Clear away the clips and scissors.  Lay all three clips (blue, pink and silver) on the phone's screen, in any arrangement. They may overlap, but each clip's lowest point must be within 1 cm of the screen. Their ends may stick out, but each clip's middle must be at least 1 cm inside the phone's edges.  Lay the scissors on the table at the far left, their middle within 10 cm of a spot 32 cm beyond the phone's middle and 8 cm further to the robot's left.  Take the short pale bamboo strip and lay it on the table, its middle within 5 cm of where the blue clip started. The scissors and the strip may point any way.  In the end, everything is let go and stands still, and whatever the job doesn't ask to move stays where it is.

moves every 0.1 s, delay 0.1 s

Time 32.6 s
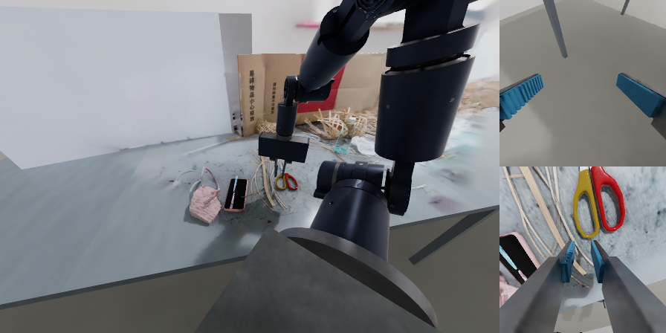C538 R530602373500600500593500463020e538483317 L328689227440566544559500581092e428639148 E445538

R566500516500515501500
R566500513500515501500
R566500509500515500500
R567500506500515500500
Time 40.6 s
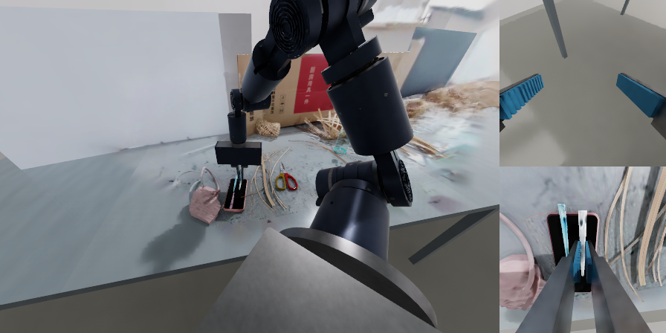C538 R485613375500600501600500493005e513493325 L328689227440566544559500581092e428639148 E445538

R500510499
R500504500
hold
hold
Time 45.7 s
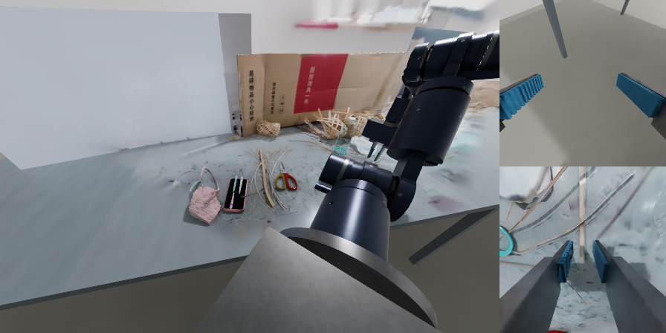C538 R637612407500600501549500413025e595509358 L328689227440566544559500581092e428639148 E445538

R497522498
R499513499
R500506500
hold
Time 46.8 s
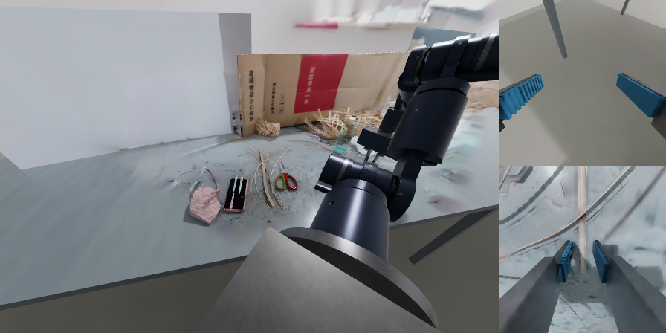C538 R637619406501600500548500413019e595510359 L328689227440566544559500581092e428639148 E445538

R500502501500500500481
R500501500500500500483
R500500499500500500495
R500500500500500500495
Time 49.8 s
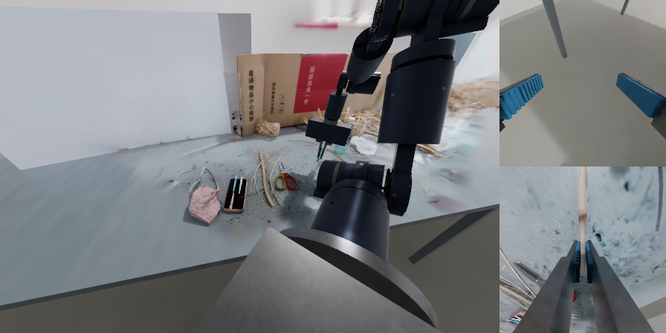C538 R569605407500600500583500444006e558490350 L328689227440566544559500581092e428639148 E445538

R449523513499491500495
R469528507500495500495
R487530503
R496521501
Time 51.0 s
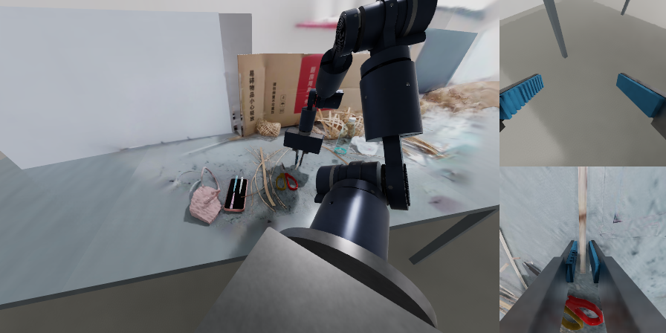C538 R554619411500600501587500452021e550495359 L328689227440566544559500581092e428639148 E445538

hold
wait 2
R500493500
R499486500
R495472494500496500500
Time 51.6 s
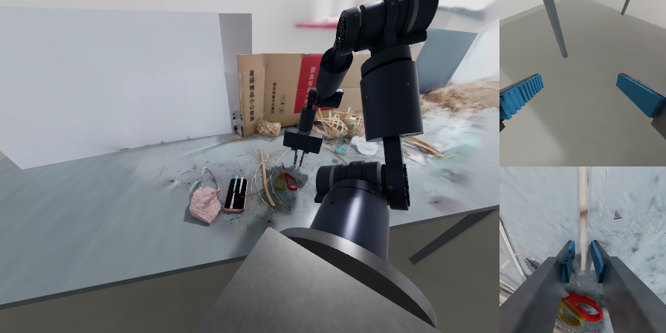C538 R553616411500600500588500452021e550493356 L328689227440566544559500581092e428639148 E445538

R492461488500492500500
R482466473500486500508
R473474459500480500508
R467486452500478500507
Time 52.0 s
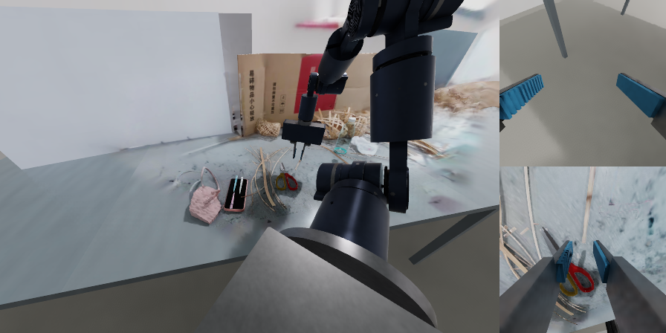C538 R546603400500600500595500470029e548487343 L328689227440566544559500581092e428639148 E445538

R466496450501478500505
R473501460501483500500
R480503470500489500500
R489507484500494500500
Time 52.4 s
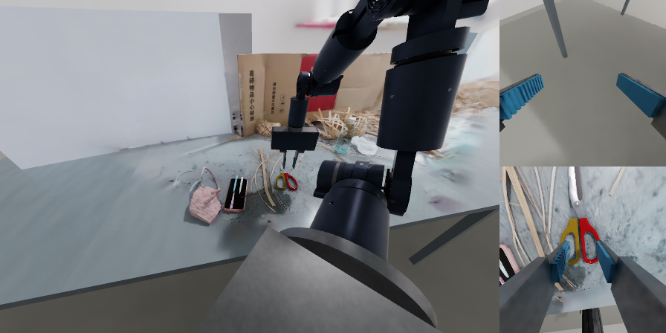C538 R534603383500600500600500495033e547483330 L328689227440566544559500581092e428639148 E445538

R496509495500497500500
R499505499
hold
hold
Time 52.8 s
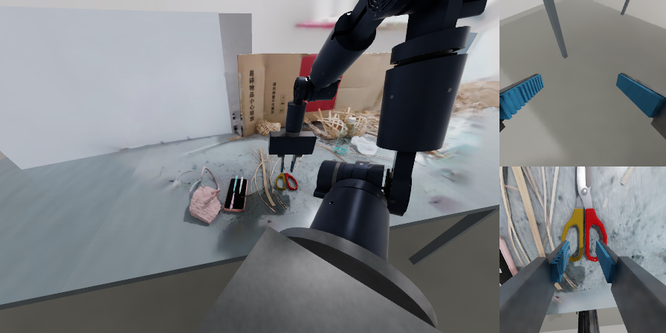C538 R533605382500600500600500498033e547483330 L328689227440566544559500581092e428639148 E445538

hold
R501507497
R502514495
R501525495
R501533495
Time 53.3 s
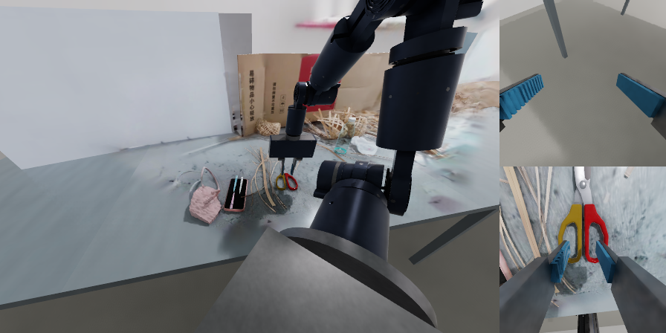C538 R533611380500600500600500498033e546483333 L328689227440566544559500581092e428639148 E445538

R501526496
R501516498
R500507500
hold
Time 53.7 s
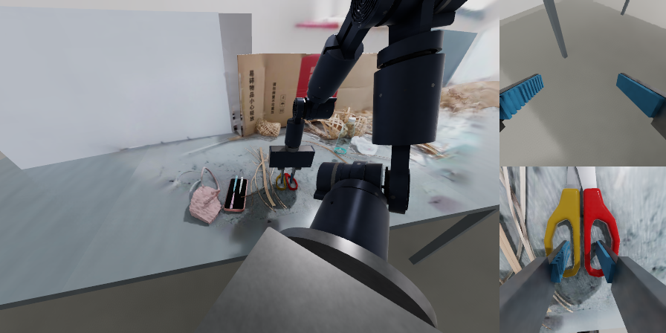C538 R534619379500600500600500498033e546485339 L328689227440566544559500581092e428639148 E445538

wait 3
R499500500
R499500500500500500494
R500500500500500500494
R500500500500500500471
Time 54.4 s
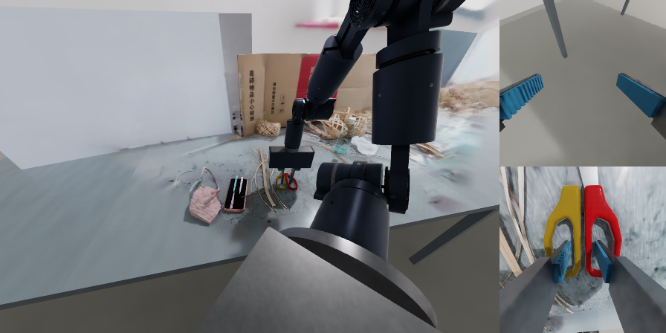C538 R534619379500600500600500498023e546485339 L328689227440566544559500581092e428639148 E445538

R499500500500500500472
R499500500500500500484
R500500500500500500483
R500500500500500500483
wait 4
R500493500
R500487500
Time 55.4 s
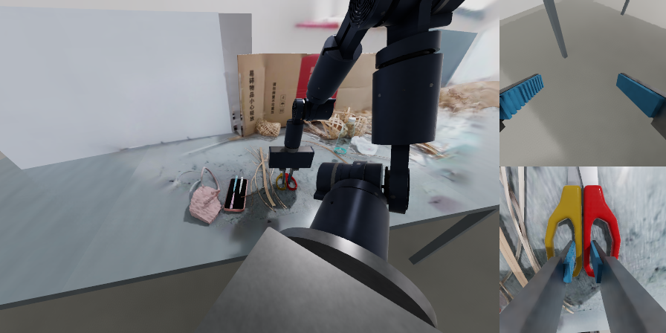C538 R533617378500600499600500498018e545485337 L328689227440566544559500581092e428639148 E445538

R491476504
R483467508
R466471516
R450478523
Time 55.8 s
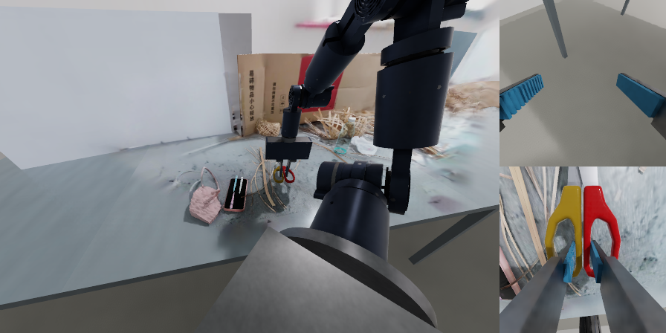C538 R526607383500600500600500497018e540485334 L328689228440566544559500581092e428639148 E445538

R444488525
R442494525
R442498525
R442501525
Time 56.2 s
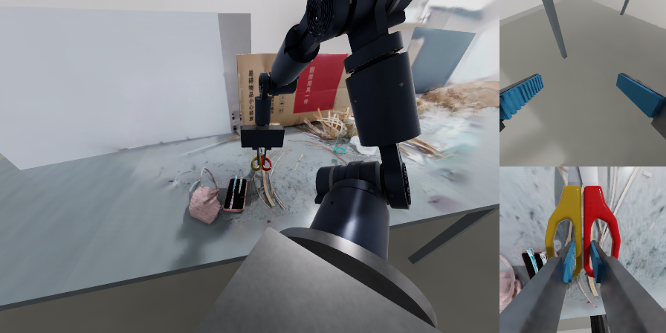C538 R498603397500600500600500498018e523493341 L328689227440566544559500581092e428639148 E445538

R442502525
R442502526
R443506525
R443509525
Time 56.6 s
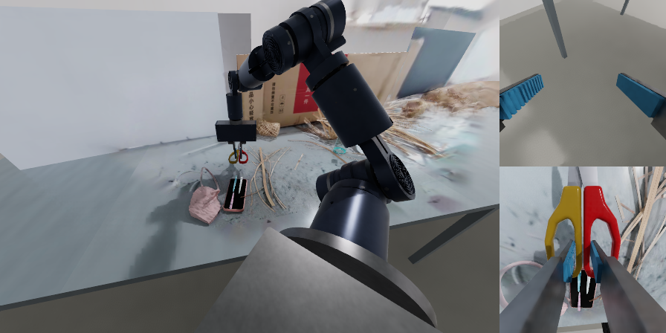C538 R476603407500600500600500498018e510506351 L328689227440566544559500581092e428639148 E445538

R449518523
R456527519
R474530511
R490531504
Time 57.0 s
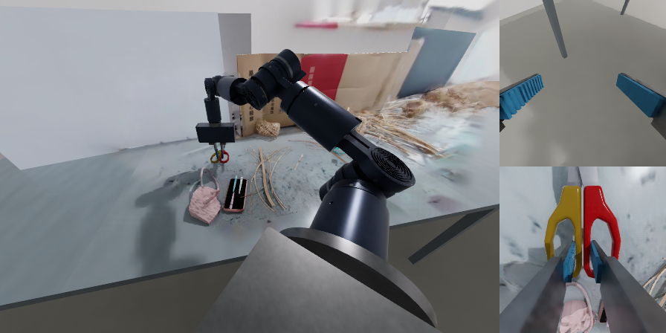C538 R457614415500600499600500499018e501525362 L328689227440566544559500581092e428639148 E445538

R497521502
R499512501
R500505500
hold
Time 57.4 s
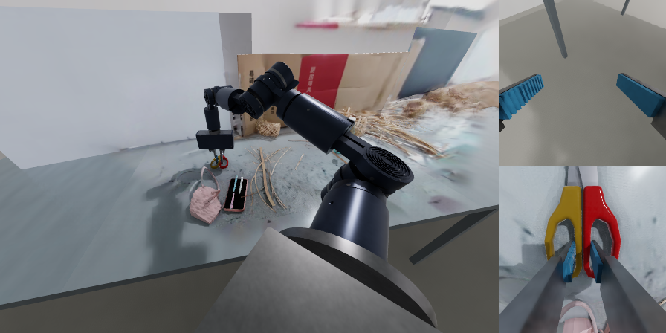C538 R457619416500600500600500498018e500529364 L328689227440566544559500581092e428639148 E445538

hold
hold
hold
R500499500500500500519
R500499500500500500519
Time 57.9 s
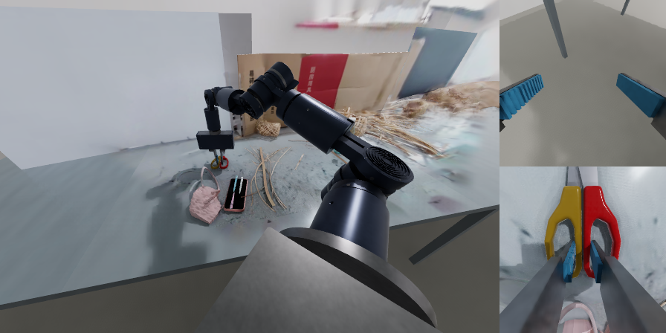C538 R457619416500600500600500498025e500529364 L328689227440566544559500581092e428639148 E445538

R500500500500500500510
hold
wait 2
R500492500
R500485500
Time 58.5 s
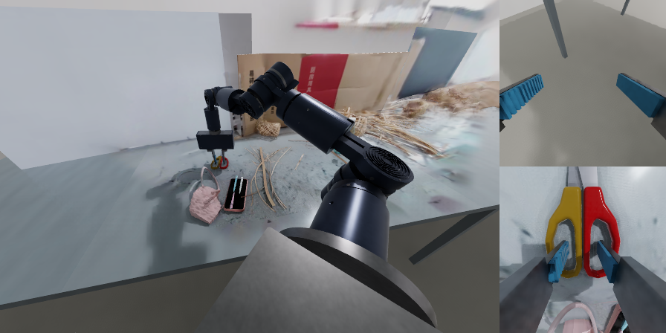C538 R457618416500600500600500498036e501528363 L328689227440566544559500581092e428639148 E445538

R503468497
R507454493
R513452487
R518455482
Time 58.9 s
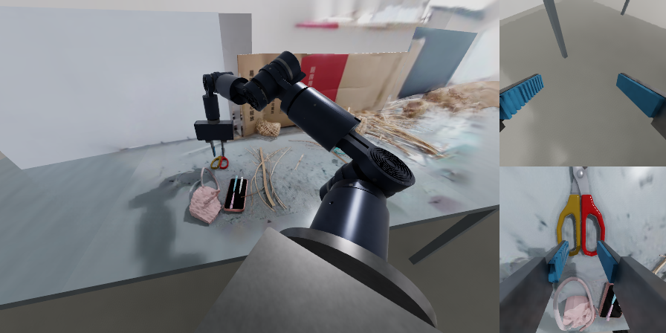C538 R460602413500600499600500498036e503520360 L328689227440566544559500581092e428639148 E445538

R514468485
R510482490
R505493495
R501497499
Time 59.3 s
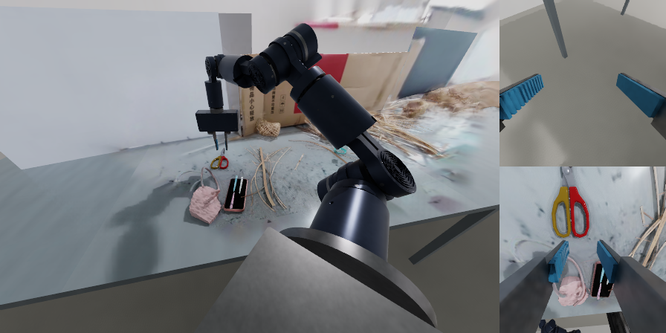C538 R464592408499600499600501498036e506510354 L328689227440566544559500581092e428639148 E445538

hold
hold
hold
hold
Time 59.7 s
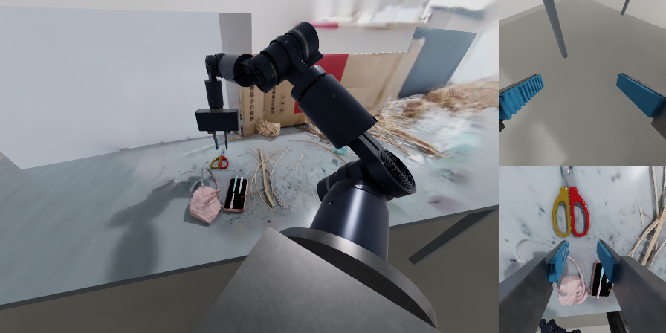C538 R464592408499600499600501498036e506510353 L328689227440566544559500581092e428639148 E445538

hold
hold
hold
hold
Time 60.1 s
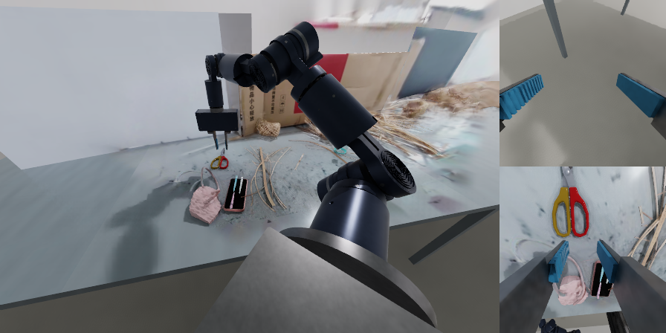C538 R464592408499600499600501498036e506510353 L328689227440566544559500581092e428639148 E445538

hold
hold
hold
hold
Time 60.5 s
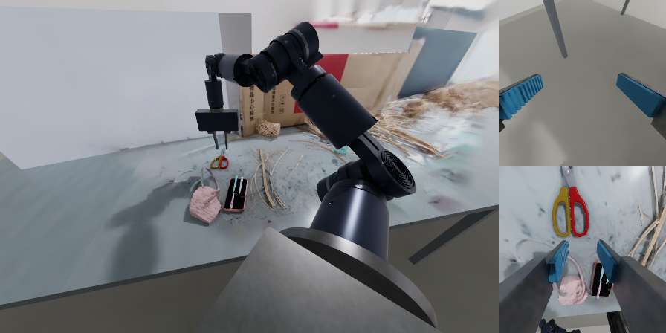C538 R464592408499600499600501498036e506510353 L328689227440566544559500581092e428639148 E445538

done
